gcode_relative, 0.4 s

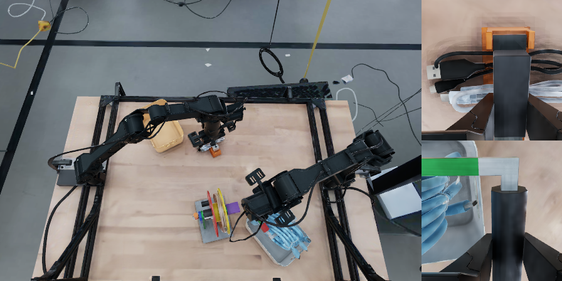R -101 -165 152, 14 9 -99, 80 57 17, 20. L 155 5 44, -1 2 -100, 46 -89 -2, 20. Camera -301 6 1029, 42 0 -91, 1 -100 0

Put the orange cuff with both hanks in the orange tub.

T1 G91 G1 X9.8 Y3.4 Z-14.3 A0.1 B0.3 C-1.4 S0.0
T2 G91 G1 X9.1 Y32.9 Z73.6 A-2.2 B-0.2 C14.2 S6.8
